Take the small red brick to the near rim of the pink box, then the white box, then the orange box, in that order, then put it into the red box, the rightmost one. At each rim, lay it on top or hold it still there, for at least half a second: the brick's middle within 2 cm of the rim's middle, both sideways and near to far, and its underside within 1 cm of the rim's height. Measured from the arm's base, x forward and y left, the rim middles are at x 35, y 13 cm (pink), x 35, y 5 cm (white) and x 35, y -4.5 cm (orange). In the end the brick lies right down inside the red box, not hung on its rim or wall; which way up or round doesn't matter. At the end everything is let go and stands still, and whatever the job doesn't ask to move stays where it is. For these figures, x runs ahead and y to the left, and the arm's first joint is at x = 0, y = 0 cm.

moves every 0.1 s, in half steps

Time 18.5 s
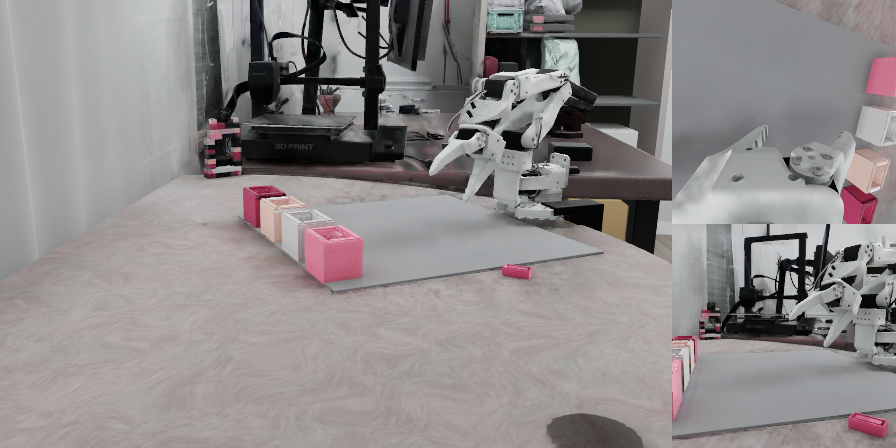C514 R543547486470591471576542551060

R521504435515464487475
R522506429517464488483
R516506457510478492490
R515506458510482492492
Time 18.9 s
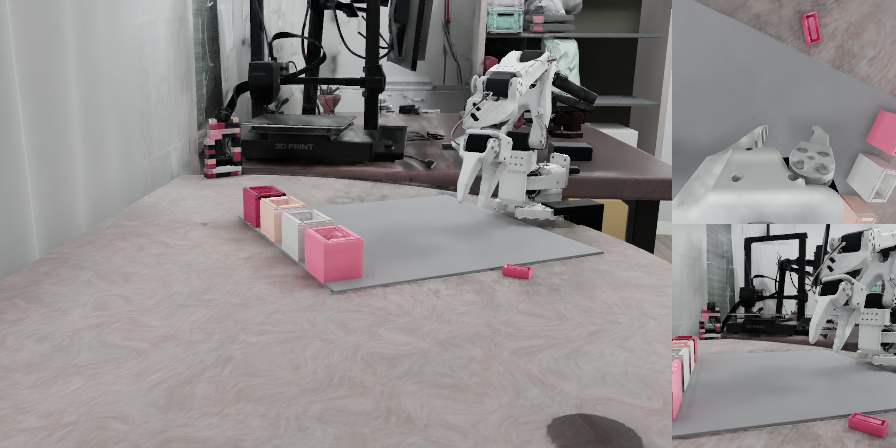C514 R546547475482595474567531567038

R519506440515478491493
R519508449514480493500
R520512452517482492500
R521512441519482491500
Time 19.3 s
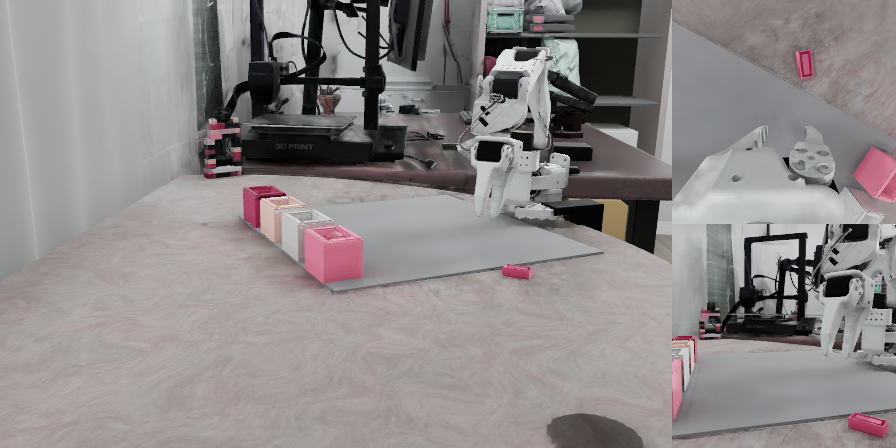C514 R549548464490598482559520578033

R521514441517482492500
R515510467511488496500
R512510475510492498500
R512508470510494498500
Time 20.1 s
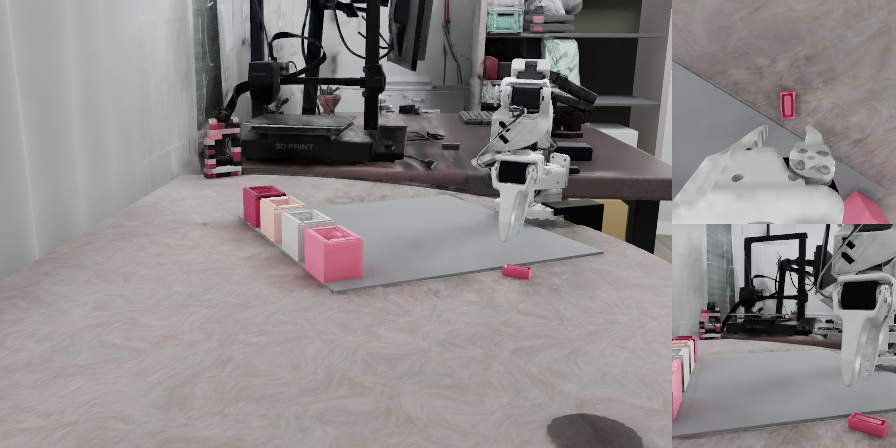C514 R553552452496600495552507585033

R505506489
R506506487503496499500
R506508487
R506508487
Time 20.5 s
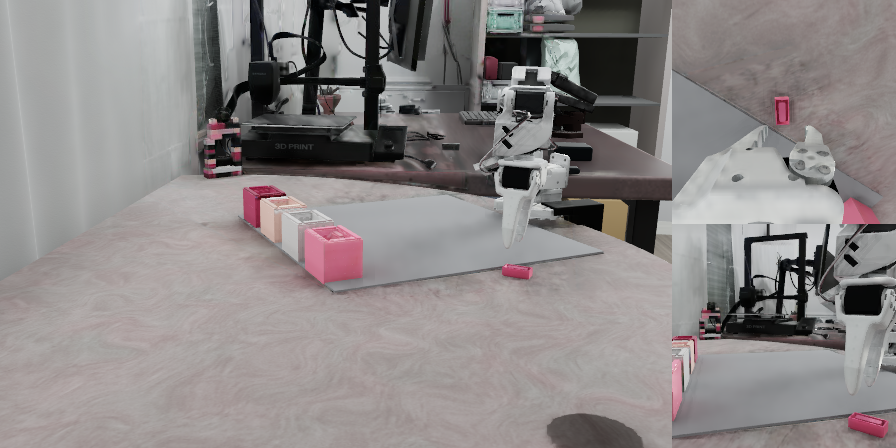C514 R553553449496600496551506586033

R507506490503496499500
R504504495
R503502497
hold
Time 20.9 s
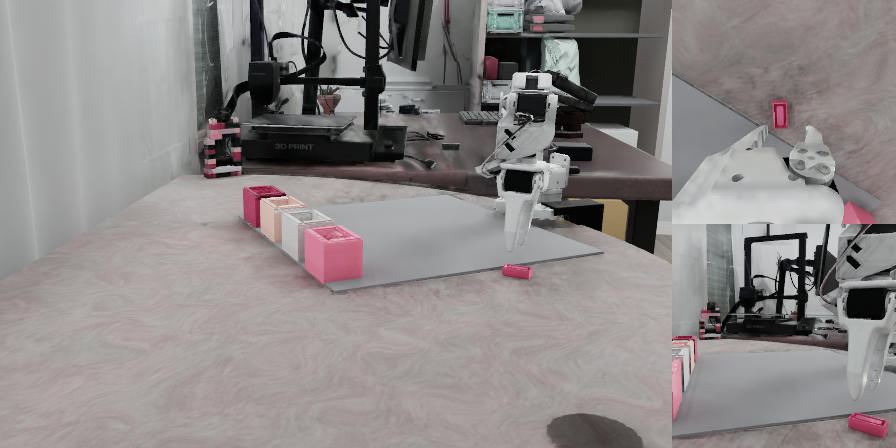C514 R554553448497600497550505586033

hold
hold
R504514502504496500500
R503526503507496499500
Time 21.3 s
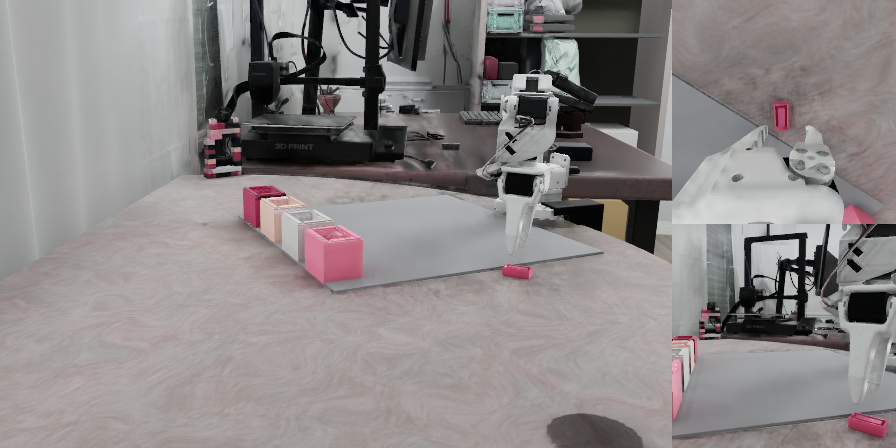C514 R554555449497600499550502587033

R502528501507496499500
R501518498
R501512498
R501514498
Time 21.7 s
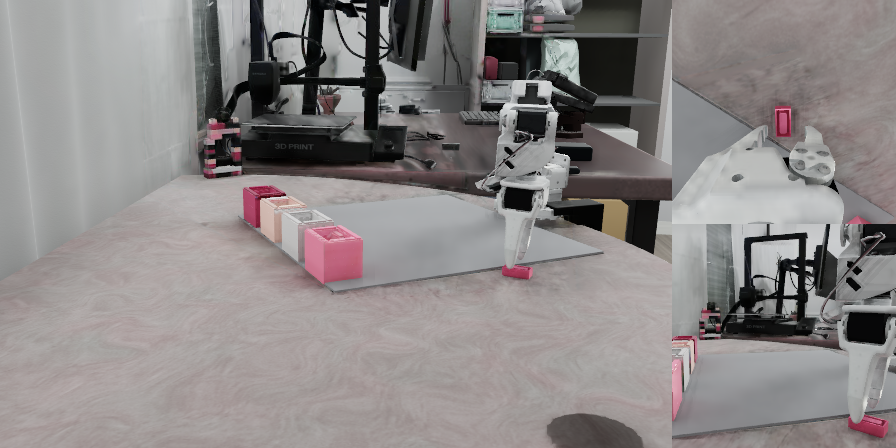C514 R554559449498600501550500587033

R500516500
R501512498500498500500
R501510498
R501512498
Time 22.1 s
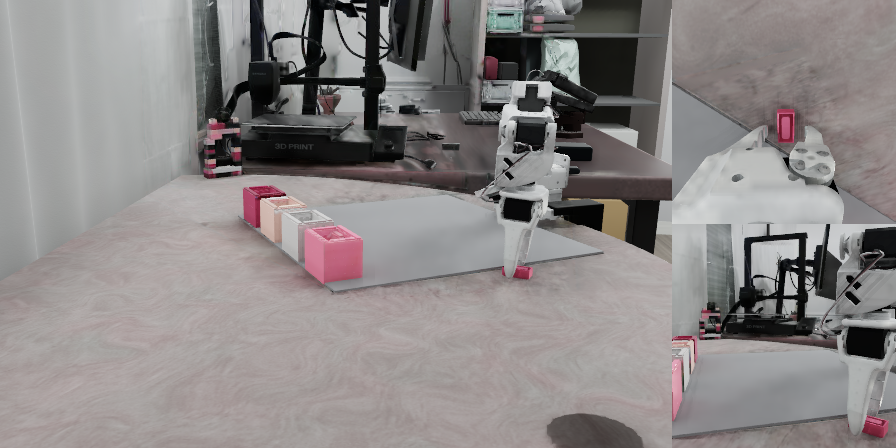C514 R554561449498600503550498587033

R499508497500498500467
R501504498500498500467
R500504500500498500480
R502504501500498500486
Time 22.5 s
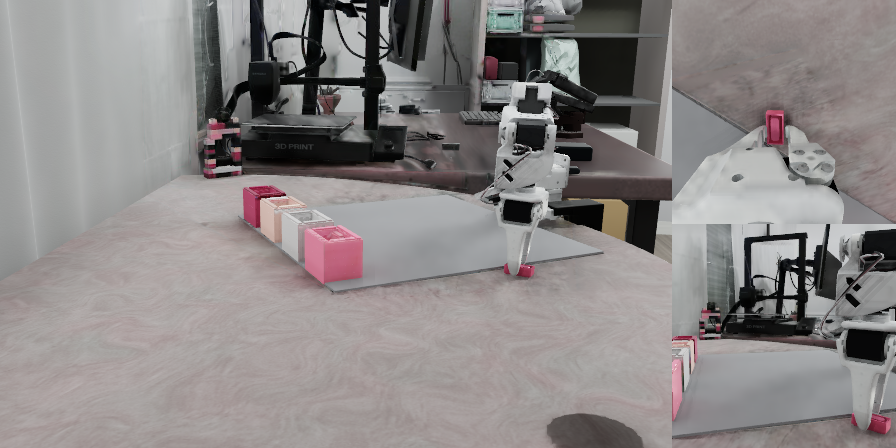C514 R554562449498600502550499587015

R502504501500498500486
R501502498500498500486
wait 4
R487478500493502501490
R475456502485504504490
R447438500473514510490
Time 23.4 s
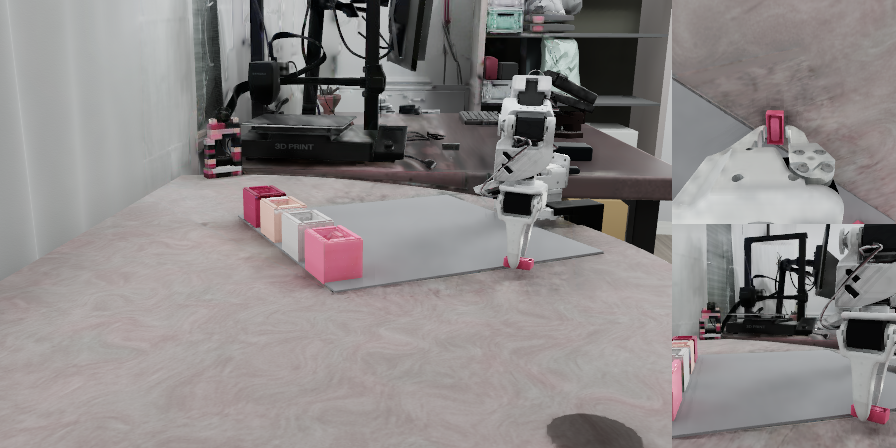C514 R552558449497600497549504587015

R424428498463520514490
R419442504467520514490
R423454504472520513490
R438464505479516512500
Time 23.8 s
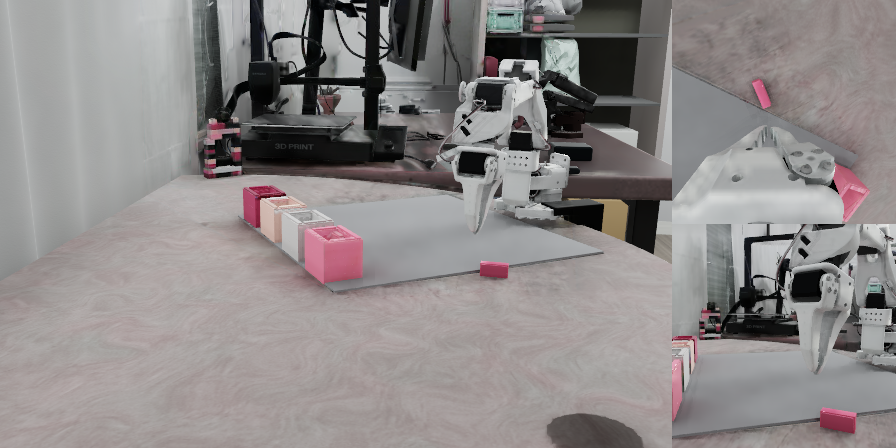C514 R538549449487597479557525578000

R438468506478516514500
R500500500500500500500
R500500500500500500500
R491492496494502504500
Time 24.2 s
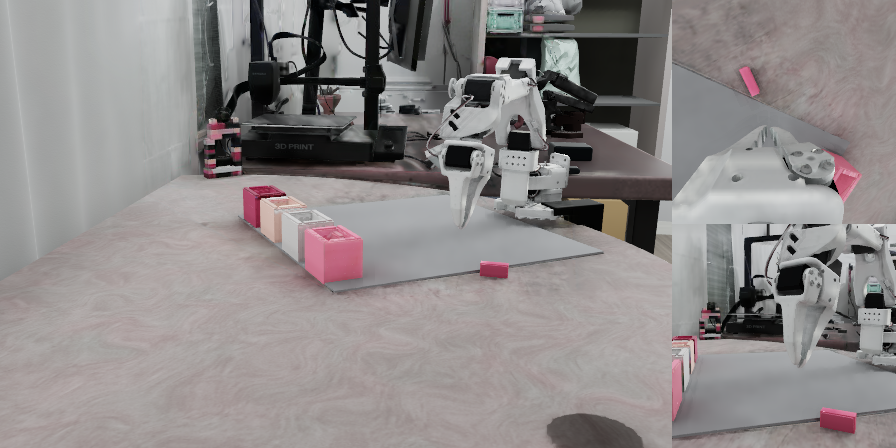C514 R535547449484596475558529576000

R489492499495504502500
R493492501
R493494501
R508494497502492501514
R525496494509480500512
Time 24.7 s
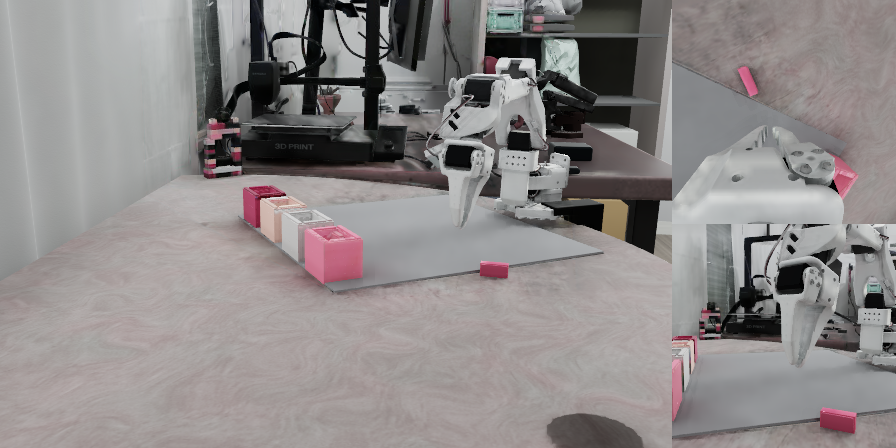C514 R535547449484596476555529578006

R537504491512474497520
R540510490514474498513
R525508494510484498507
R520508496507488499506
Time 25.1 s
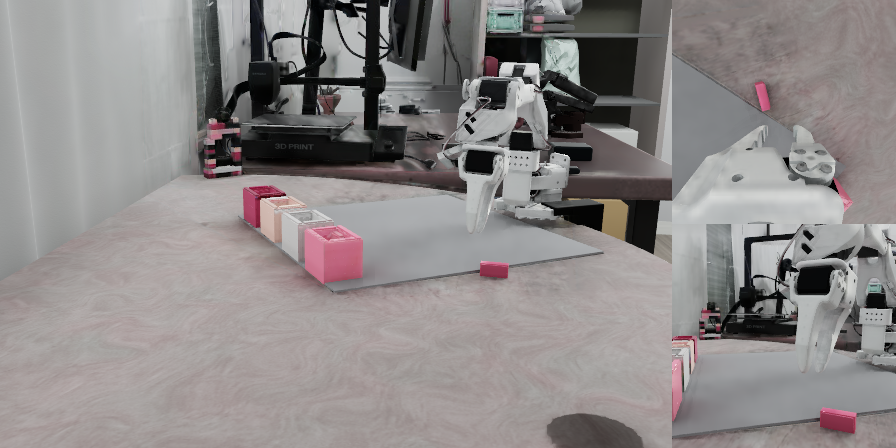C514 R541549447489598481544522587023

R519510498508486497505
R520510496507486499500
R515508496507488499500
R510504498505494498500
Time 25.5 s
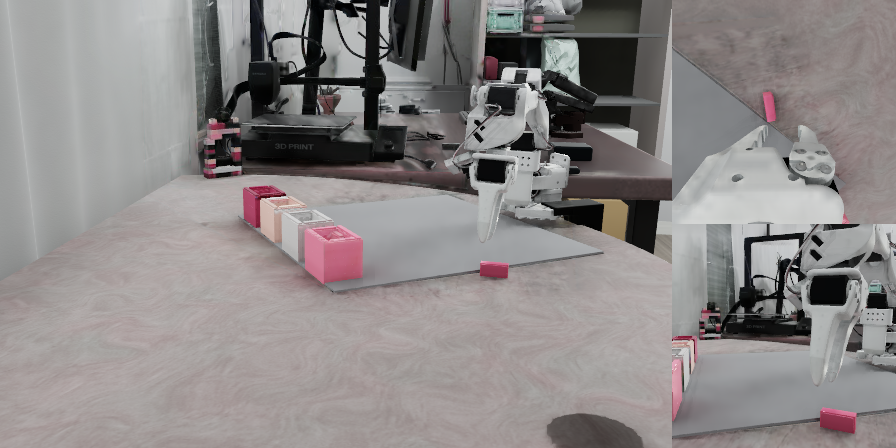C514 R544551447491598485537517591027

R510506498503494499500
R511508501504492500500
R512510499505492498500
R507508499503494499500
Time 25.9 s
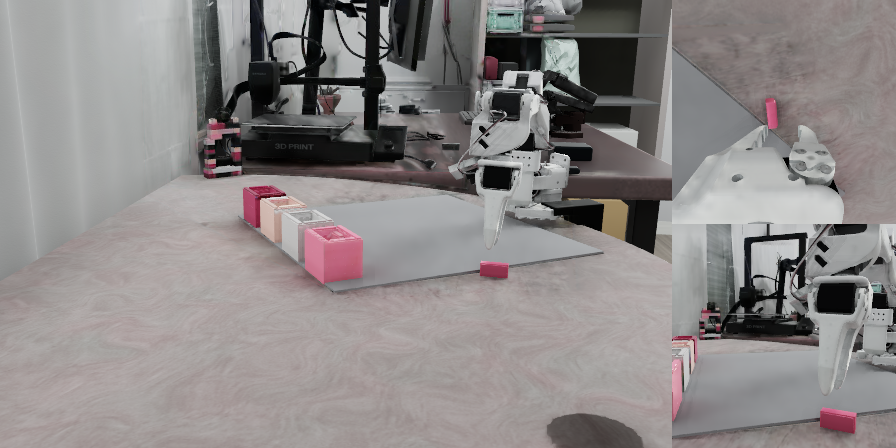C514 R546553446492599487533515593027

R504504500
hold
hold
R501496498
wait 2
R502512501505498498500
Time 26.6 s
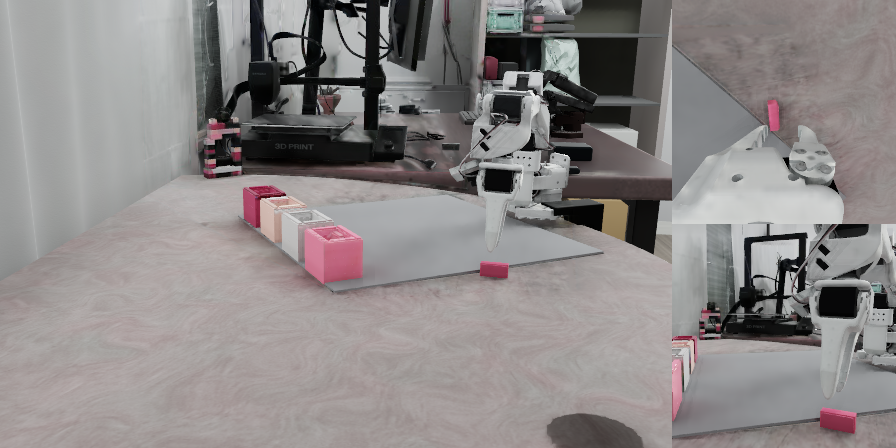C514 R546553446493599488531514594027

R504524502508498497500
R505528504508498497500
R503516503505500498500
R500512500503500499500
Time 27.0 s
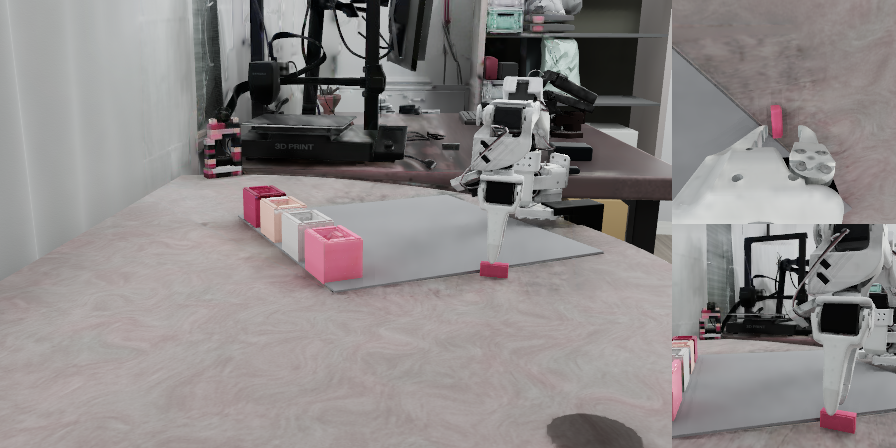C514 R547557447494600492531509595027

R501516498503500499500
R500518500
R501512498500498500500
R500512500
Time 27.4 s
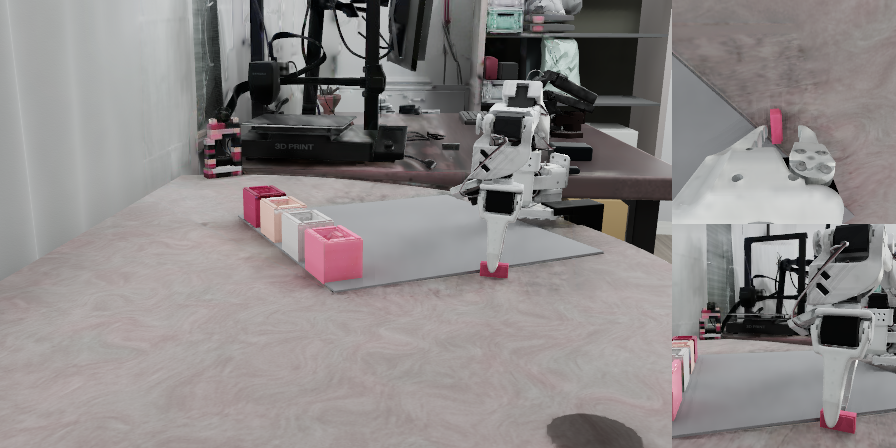C514 R547559447494600492530509595027

R502516501
R501512503503500499473
R501506503503500499473
R499504502503500499485
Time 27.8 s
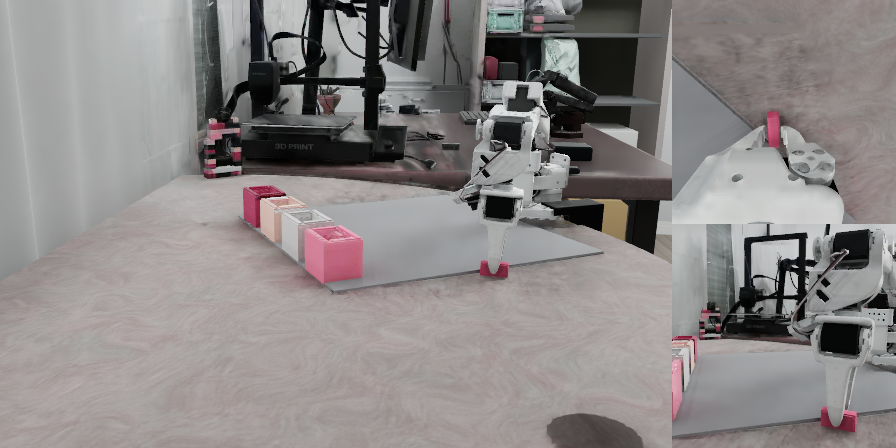C514 R547561446494600492530509595010

R499504502503500499490
R501504503503500499490
R500504504503500499490
R501504503
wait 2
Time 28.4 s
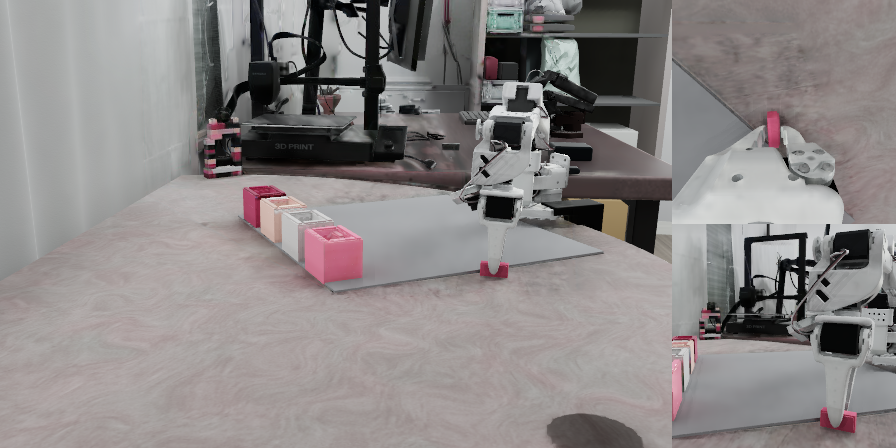C514 R547561446494600492530509595010

R501504503
hold
hold
R500484500
R500470500
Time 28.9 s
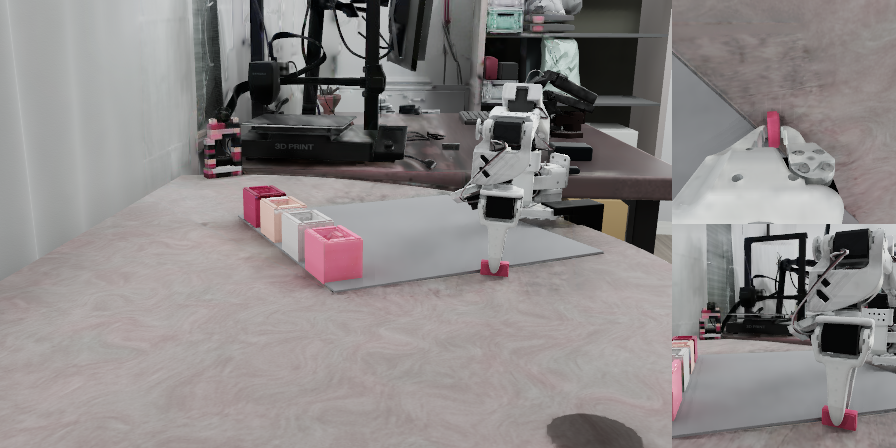C514 R547560447495600495530506595010

R486446496487506505490
R473426492476512509490
R452420495470518513490
R434428500467526514490
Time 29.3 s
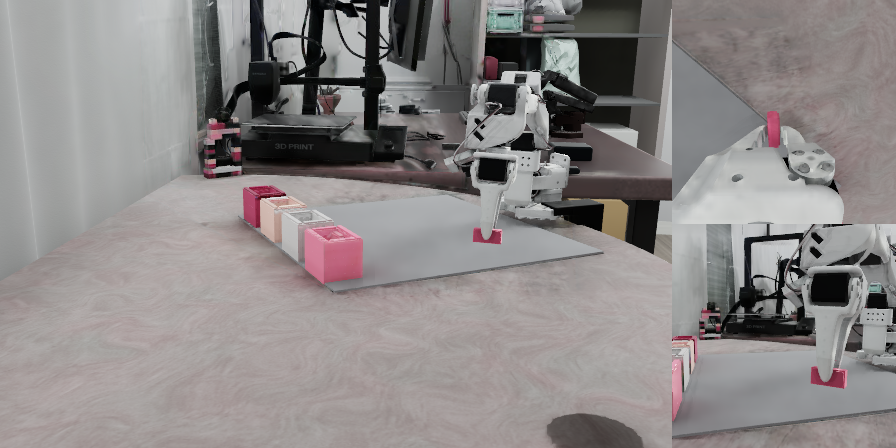C514 R541547447489598482537521591010

R427442506469528514490
R426452503469526514490
R450468503480520510490
R447472504479520512490
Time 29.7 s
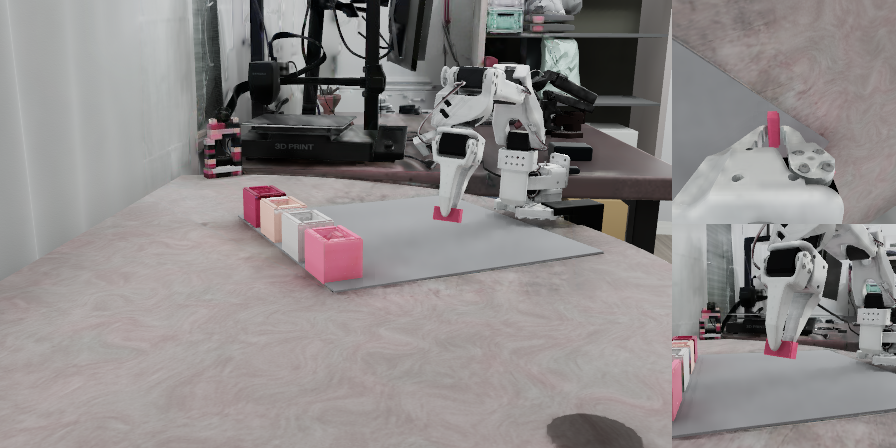C514 R531543448480594472545534583010

R432468504473524516490
R443474509482520511490
R444480507482518511490
R429482505476522518490
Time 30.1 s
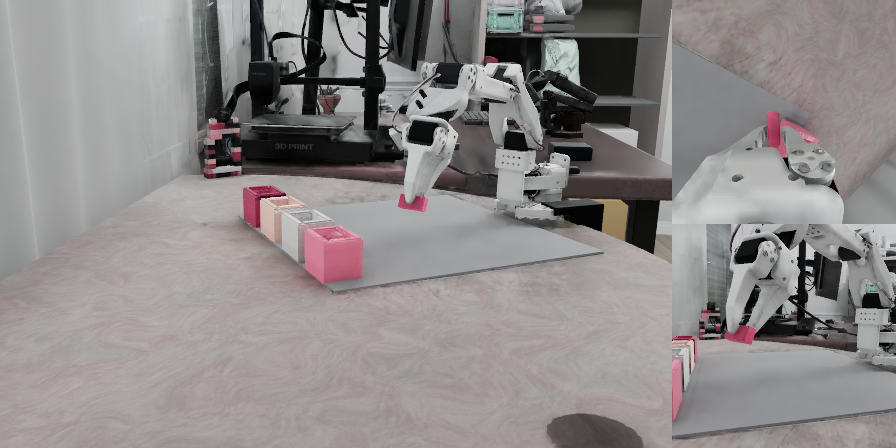C514 R520540448468587463550548572010

R441488508481520513490
R447492509483518512490
R447496506483516514490
R449500510483516512490
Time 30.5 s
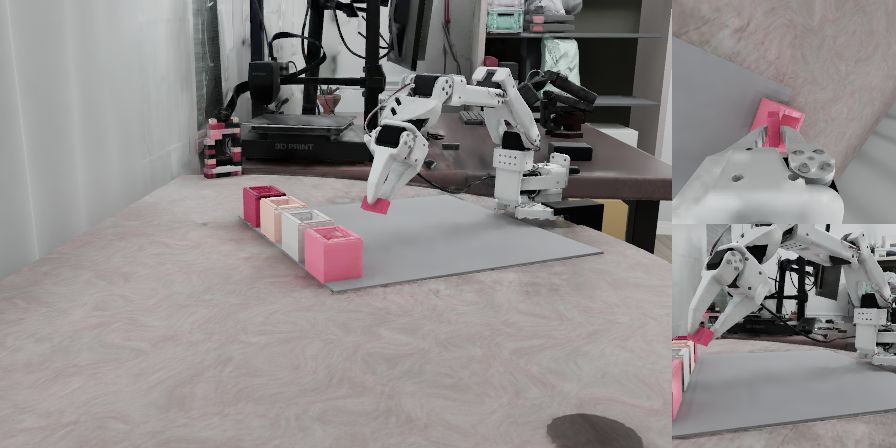C514 R509540449457580458552560561010

R462496507487512509490
R473502505490510507490
R476508504490508507490
R477506507492508507490
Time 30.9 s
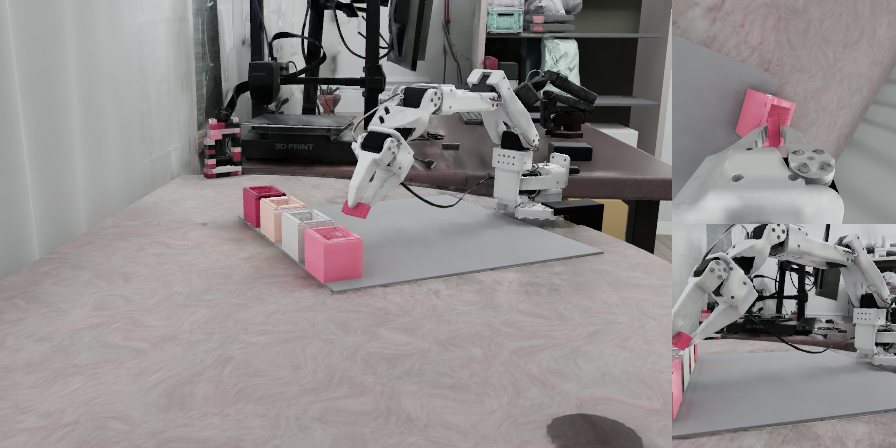C514 R504542450452575455551566555010

R481506507494506504490
R484502506494506504490
R488502503494506504490
R494506504
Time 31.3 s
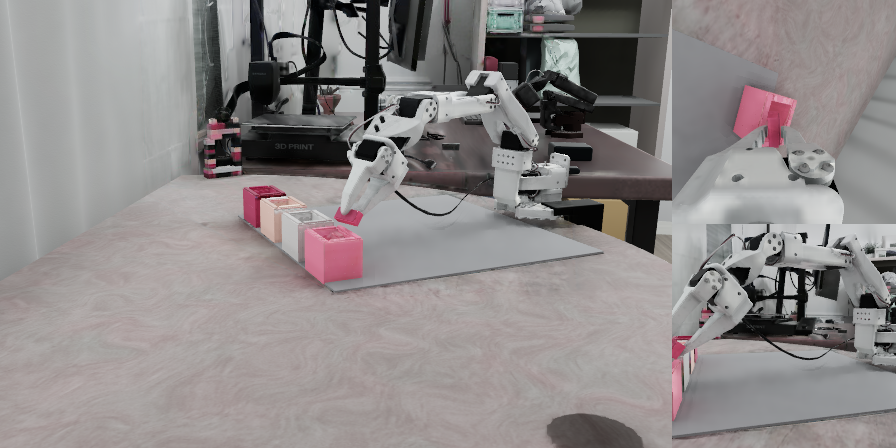C514 R503544450450574455551567553010

R493508506
R492500503
R492494503
R494492504
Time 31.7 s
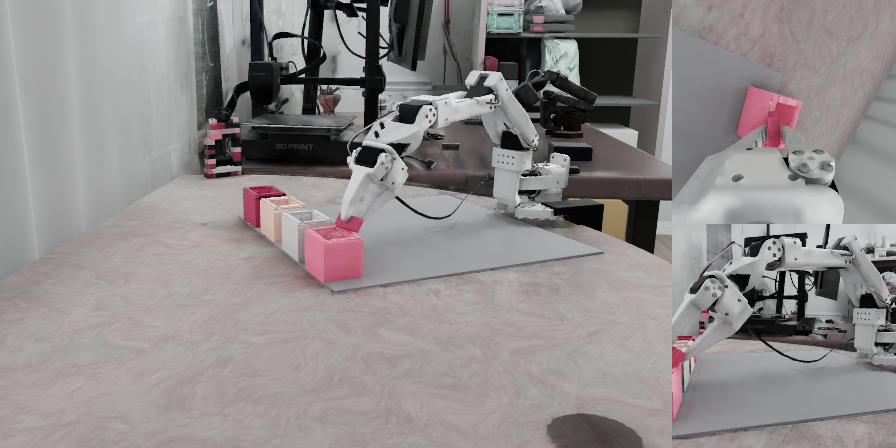C514 R503546450450574455551567553010

R494492504
R494494504
R494494504
R497494503
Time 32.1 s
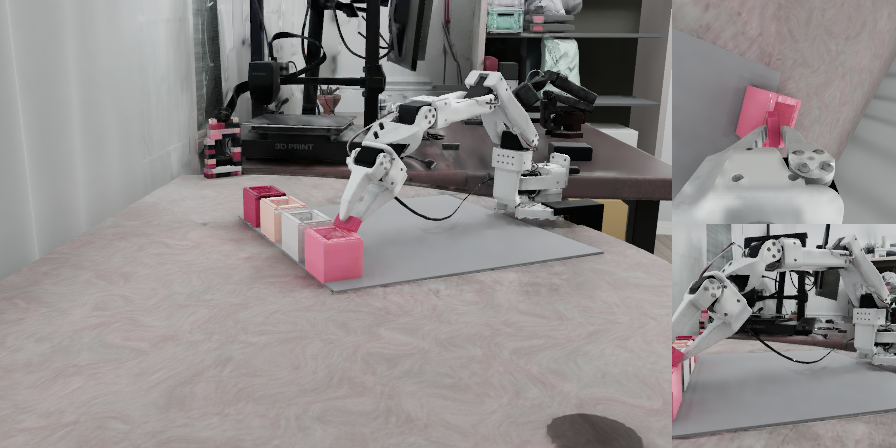C514 R502546450449573455552568552010

R497496503
hold
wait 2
R497478507
R494456513500504500490
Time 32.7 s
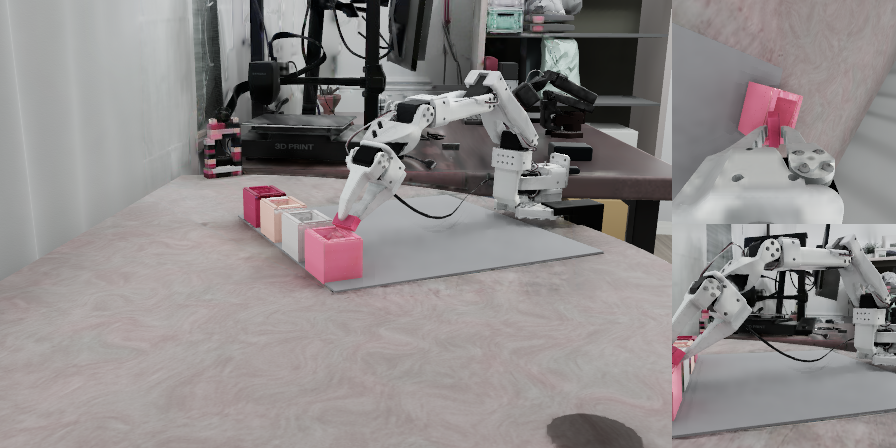C514 R502545452450575457554566552010

R483448532499510502490
R476450548497514505490
R477462551498516504490
R481488546499514502490
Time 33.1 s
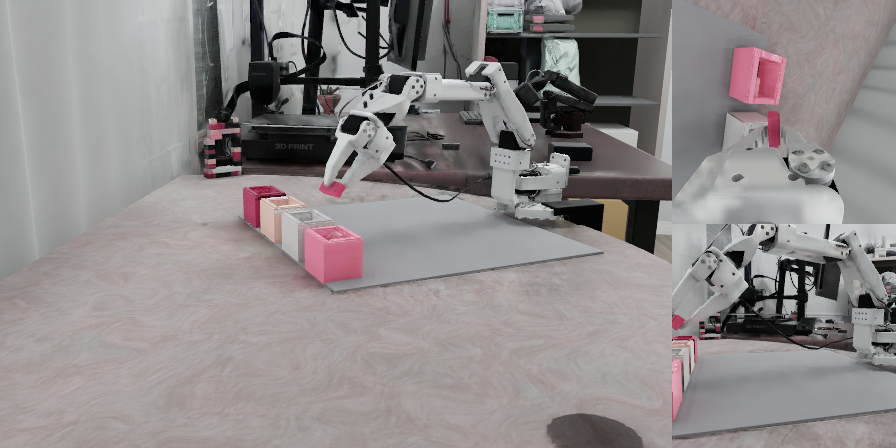C514 R497537461445574462558567545010

R483506541501512503490
R486508535501510503490
R488502525498508504490
R491504514498504504490
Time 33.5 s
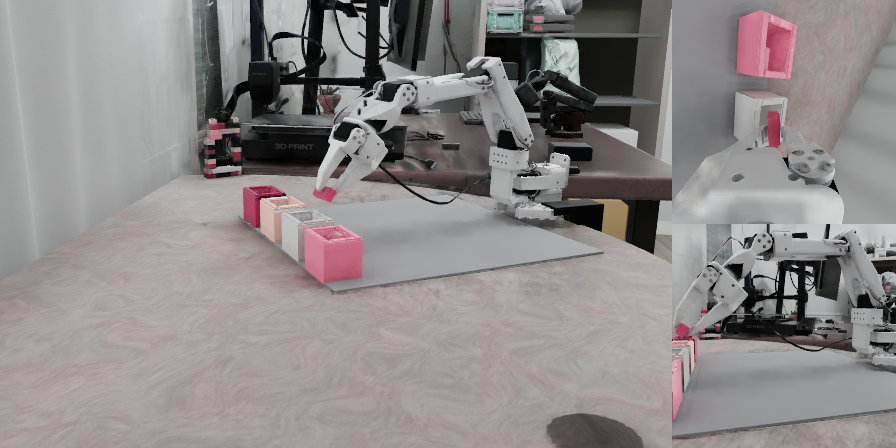C514 R495541468442575466562567541010

R495508506
R497508503
R497508503498500504490
R497506501
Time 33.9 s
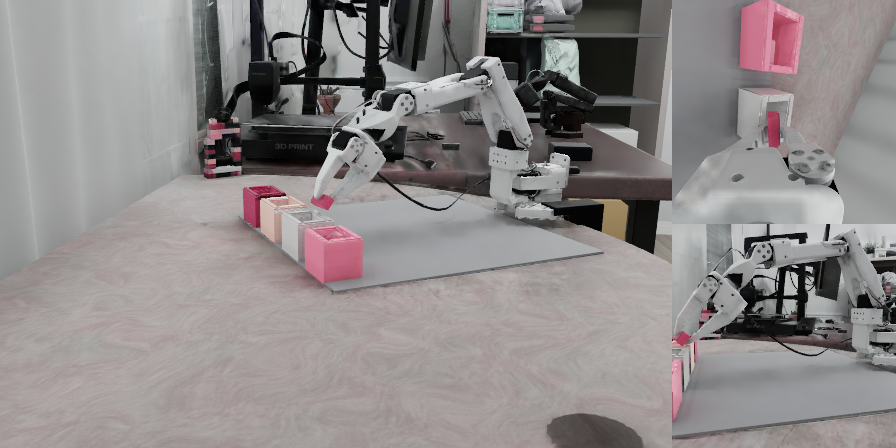C514 R494543469441574467562567540010

R497506501
R498506499
R501508498
R502504496
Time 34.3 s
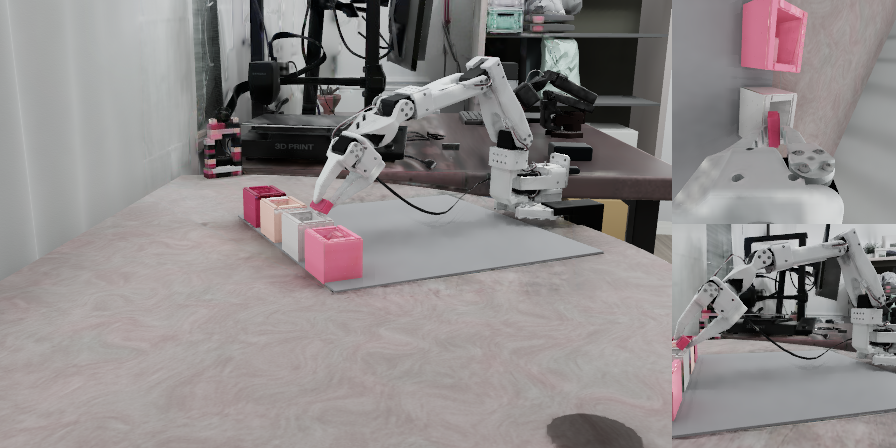C514 R494545469441573467562568539010

hold
R497496497
R497496497
R500496496
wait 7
R496476509500502500490
R492454518500506500490
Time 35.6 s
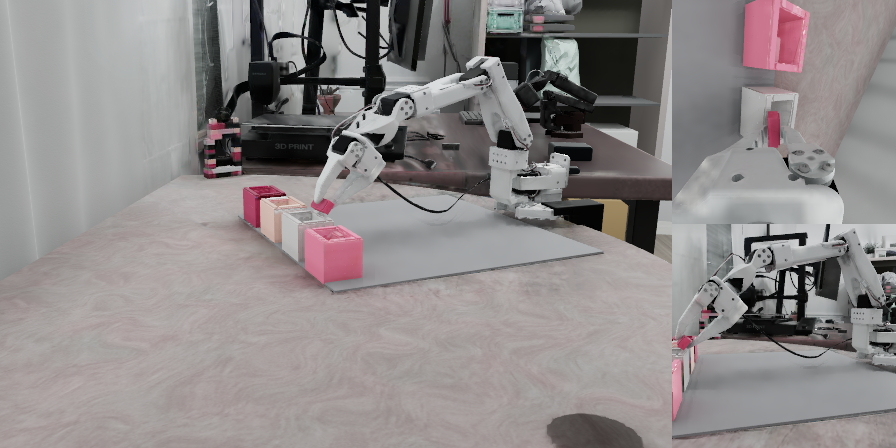C514 R494544470441574468563567540010

R482456540499514502490
R471462559498520504490
R472474564500522500490
R474488561499522502490
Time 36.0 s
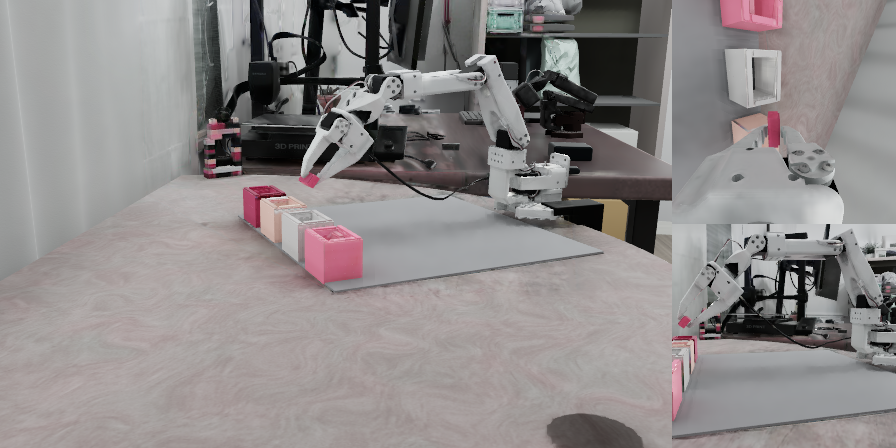C514 R489538480437574475567567531010

R478506554500518500490
R481512546500516500490
R485510537499514502490
R493518525501508498490
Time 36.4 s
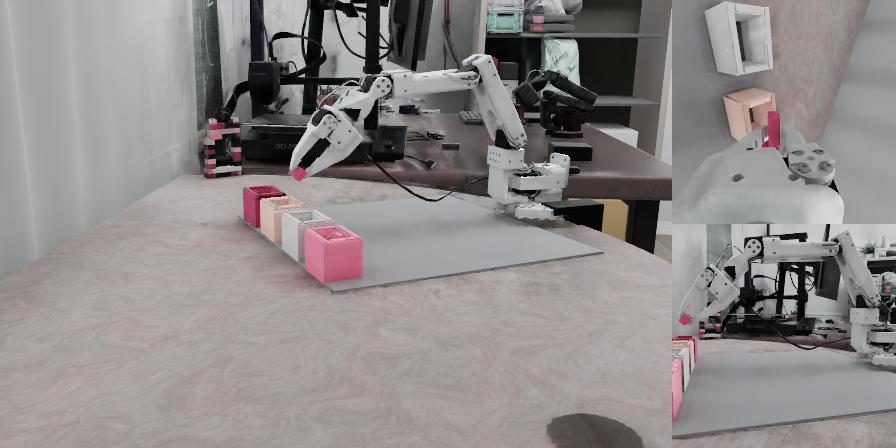C514 R485538488433572480567570524010

R496524518502506496490
R496524514
R499522513
R500518509499504497490
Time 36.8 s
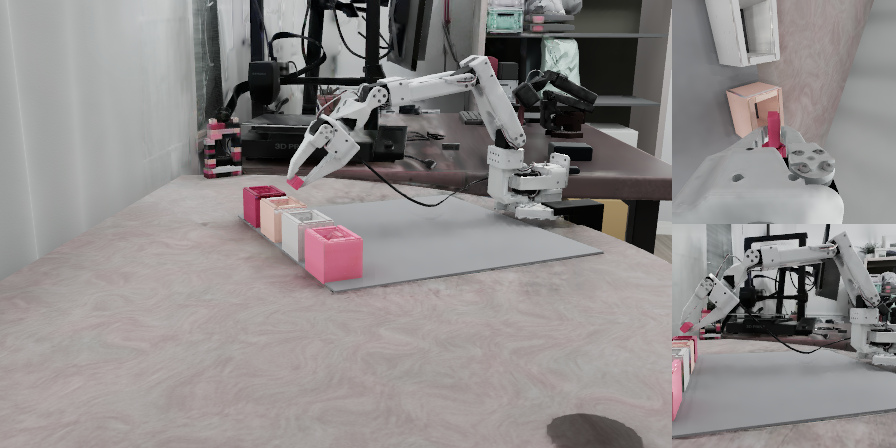C514 R484541490433572482568569523010

R501518507
R499518506
R500520504
R500514504
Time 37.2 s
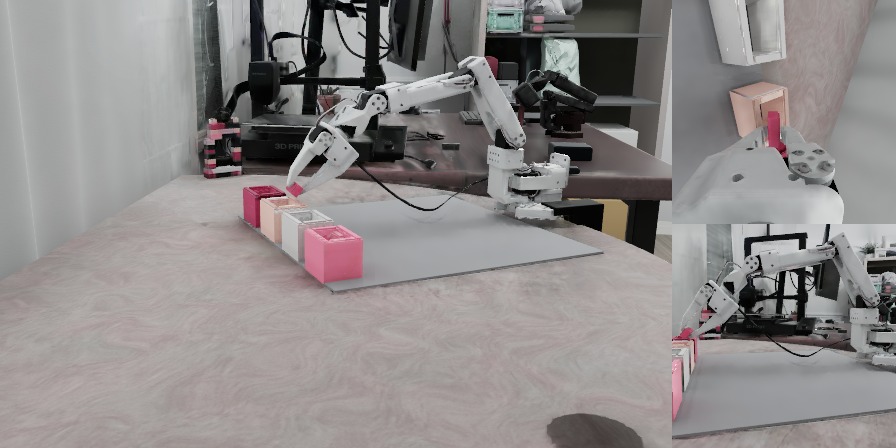C514 R484543490433572482568569523010

R502508505
R502506505
R500504504
R500504504
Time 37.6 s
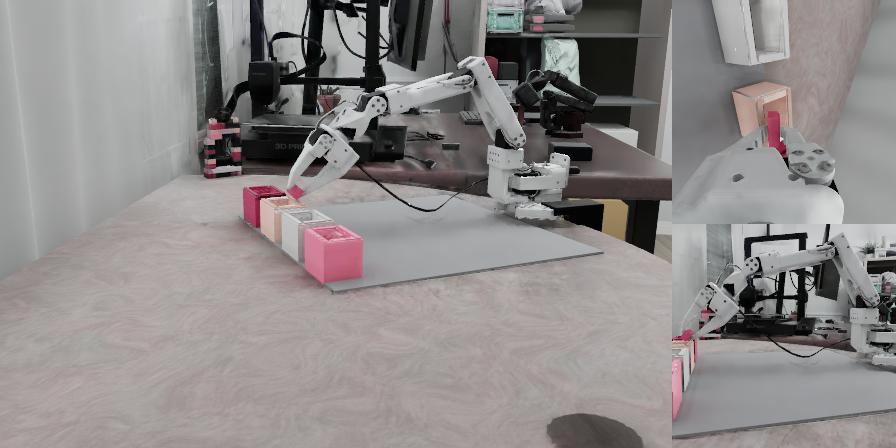C514 R484544491433572482569569523010

R500502504
hold
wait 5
R495478506505498504490
R490456513508496506490
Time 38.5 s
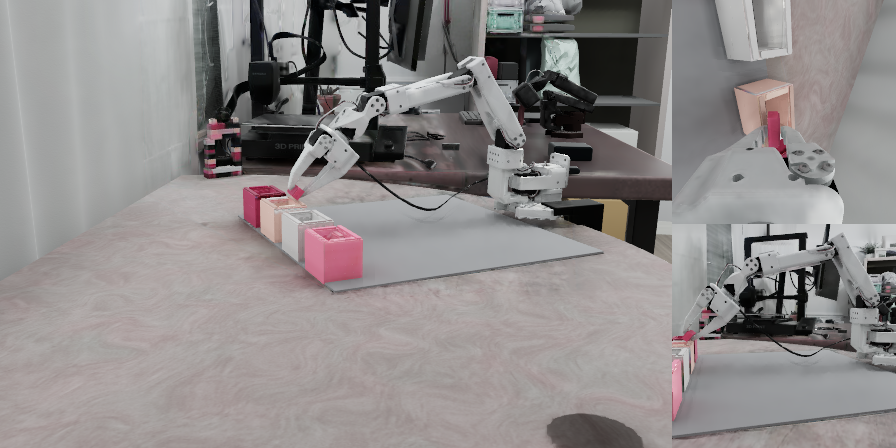C514 R484544492434574484570568524010

R473454534515496511490
R459464550519494516490
R464480549519496511490
R468504545517496510490
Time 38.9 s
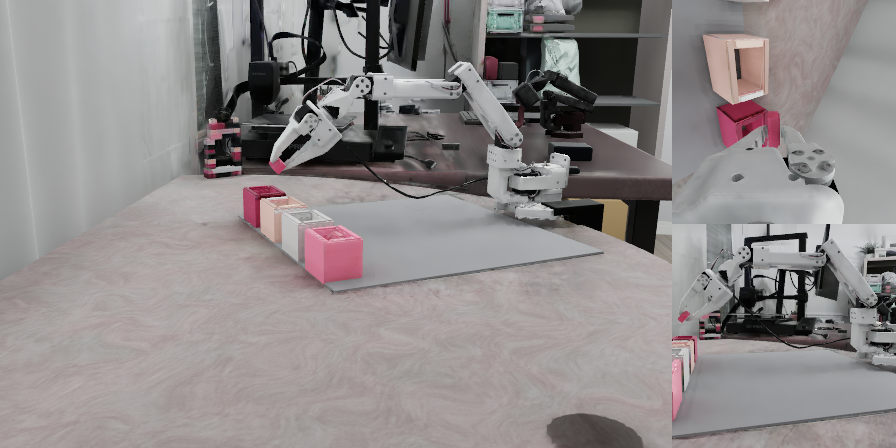C514 R477537501427568490561570536010

R471518539517496510490
R475520535516496508490
R480510524512498508490
R487514514505500504490
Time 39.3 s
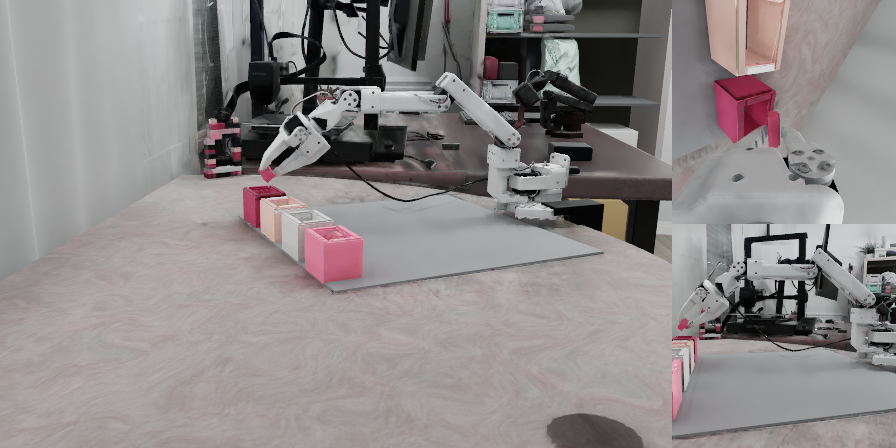C514 R473541507425566495558569543010

R492518507
R493516506
R494510504
R494506504
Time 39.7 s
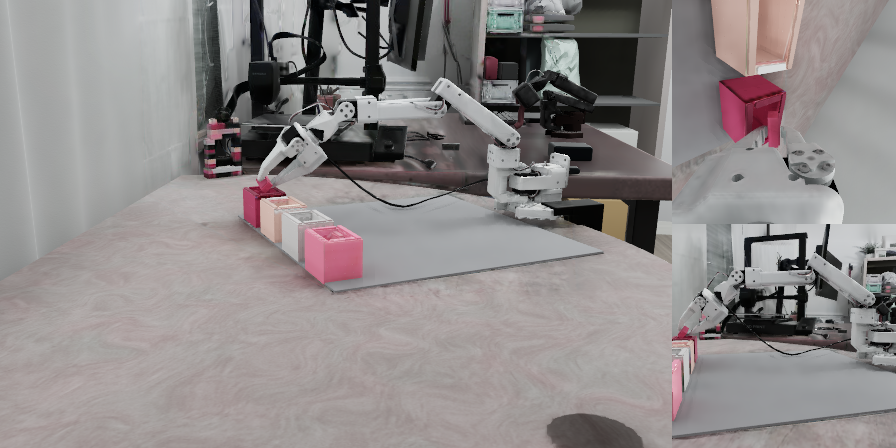C514 R472545508425567496559568543010

R497506501
R497508501
R500512500
R498504499
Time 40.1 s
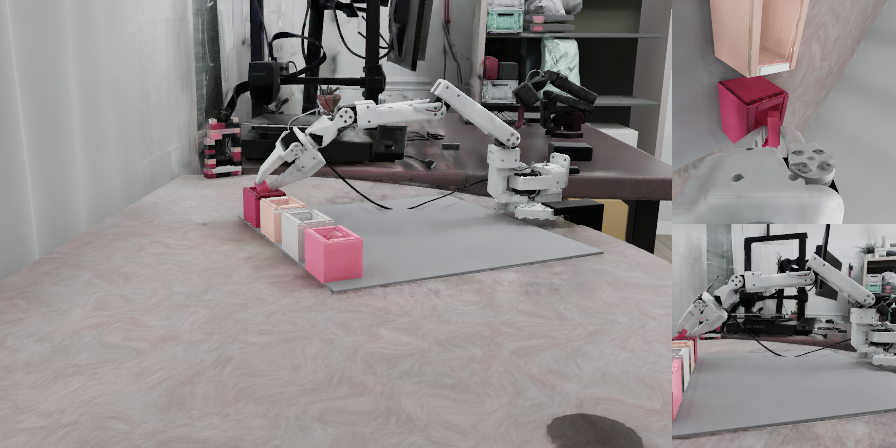C514 R471546508424565496557570543010

hold
hold
hold
hold
R500500500501500498523
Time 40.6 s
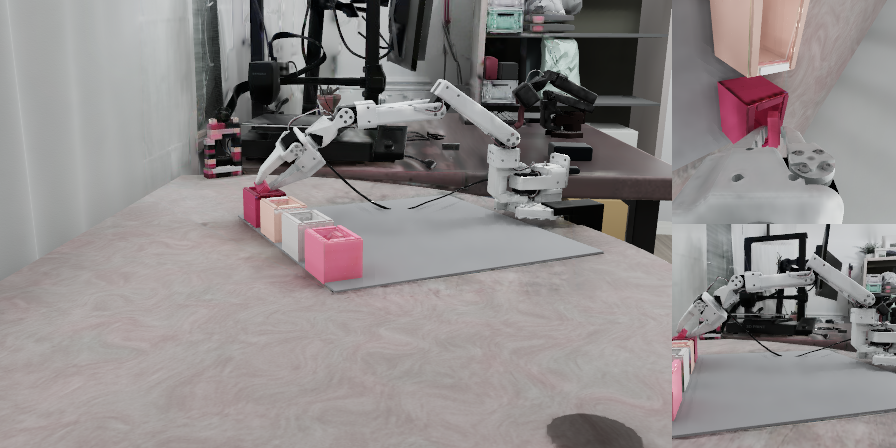C514 R471546508424564496557570543012

R500500500501500498523
R501502498501500498518
hold
hold
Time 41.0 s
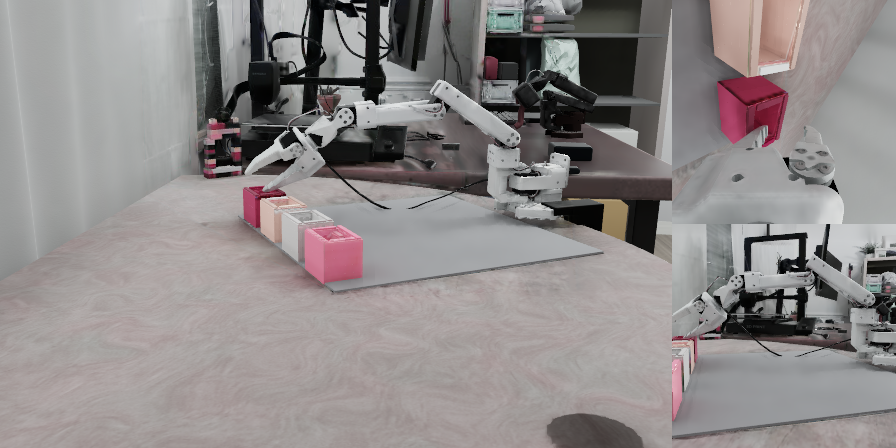C514 R471546508424565496557570544032

hold
hold
R511488501
R519474502
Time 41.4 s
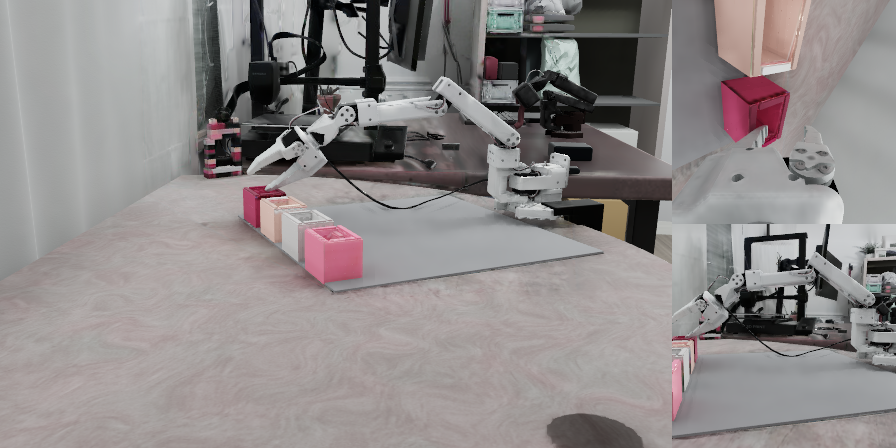C514 R473546509425566496559568544032

R534456503
R545440503
R539436502498500508500
R530444501498500510500
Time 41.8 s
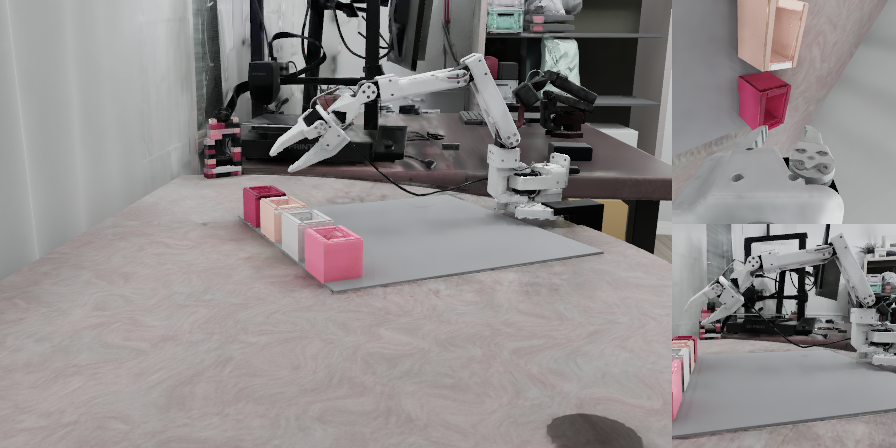C514 R481538509427568497560567544032

R515466500498500508500
R502480501499500506500
R499490502
R498490499
R498490499
R498490499
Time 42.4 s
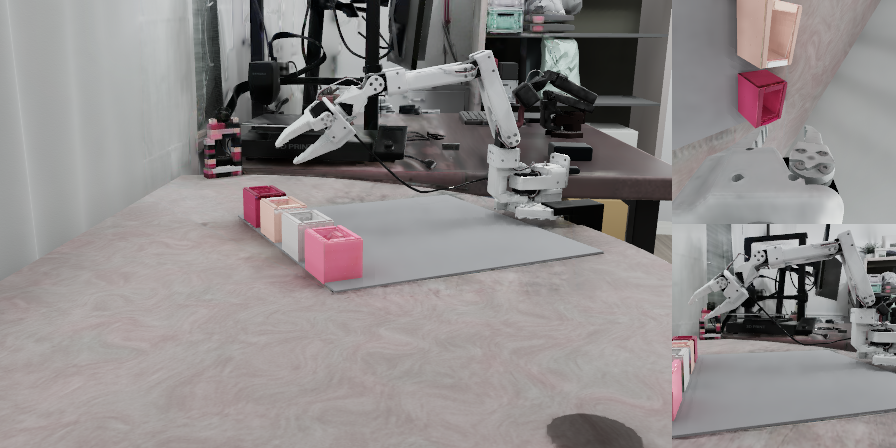C514 R482535509426567496559568544032

R499492502
R500496500
hold
hold
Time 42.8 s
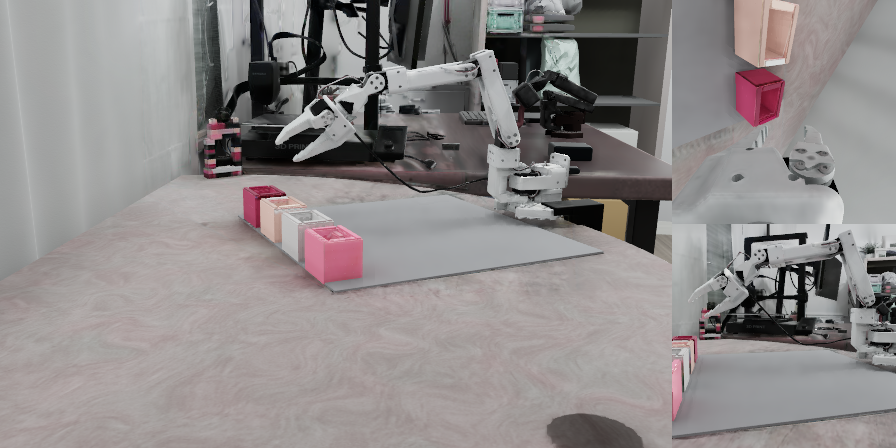C514 R482535509425566496558569544032

hold
hold
hold
hold
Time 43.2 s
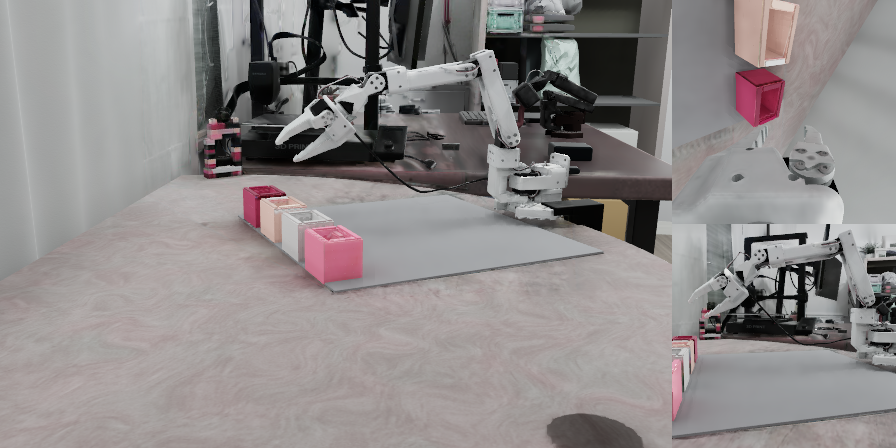C514 R482535509425566496558569544032

hold
hold
hold
hold
